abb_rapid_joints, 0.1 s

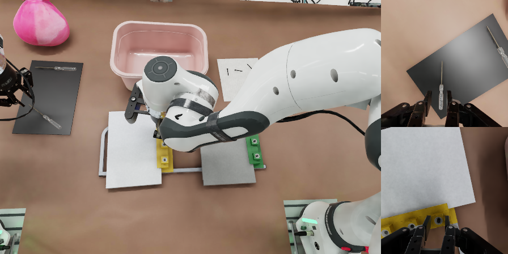R joints 45 29 13 -113 -13 142 -10, 327 -9 59, 1 -1 -100, 97 -23 1, 25. L joints -32 -6 16 -154 1 149 -70, 399 419 118, 0 0 -100, 80 -60 1, 27. Camera 10 -9 859, 37 -11 -92, -4 -99 10
T_ROB_R: MoveAbsJ [45.1,28.7,12.7,-113.4,-12.7,142.0,-10.2], vmax, fine, tool0;
T_ROB_R: g_MoveTo 25.1;
T_ROB_L: MoveAbsJ [-31.7,-6.1,16.4,-153.9,1.2,149.2,-70.2], vmax, fine, tool0;
T_ROB_L: g_MoveTo 26.9;

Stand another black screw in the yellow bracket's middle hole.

T_ROB_R: MoveAbsJ [44.8,27.6,12.7,-114.5,-10.9,142.5,-11.3], vmax, fine, tool0;
T_ROB_R: g_MoveTo 24.9;
T_ROB_L: g_MoveTo 27.3;
